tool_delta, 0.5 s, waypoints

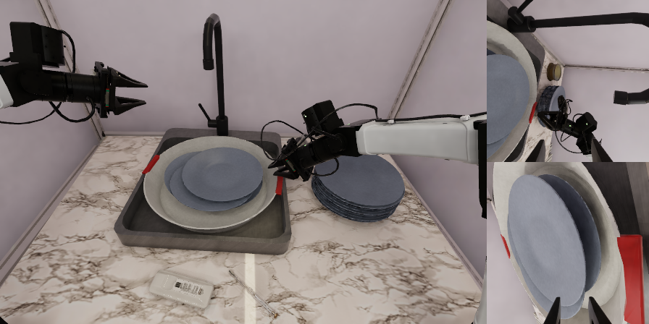R 93 443 501, -65 69 32, 62 72 -31, 23. L -234 242 533, 77 33 55, 28 -95 17, 38. Camera 563, 1 64 77, 100 -2 0

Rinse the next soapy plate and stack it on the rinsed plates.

R501508524493503503501 L500500500500500500501
